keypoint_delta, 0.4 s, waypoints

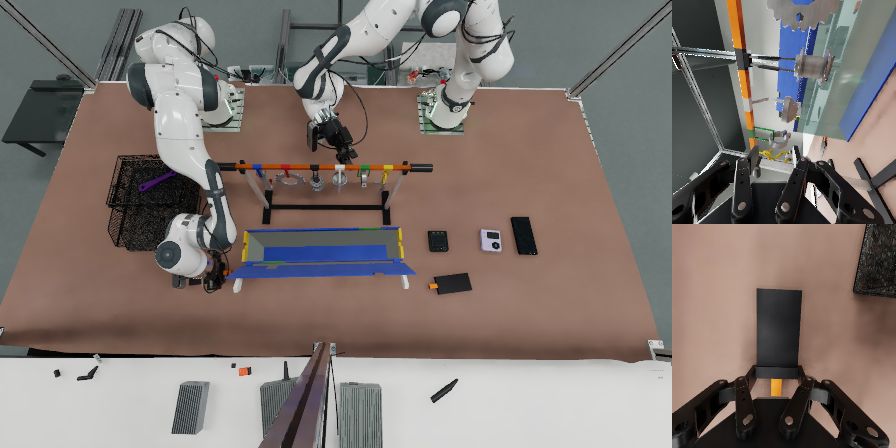R -431 1043 144, 0 100 -1, -13 1 99, 67. L 59 791 477, 44 -12 -89, -6 98 -17, 58. Camera 1050, 0 95 31, 100 0 0

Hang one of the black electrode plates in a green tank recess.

R500451502495500539505500460 L500500500501495501500504499
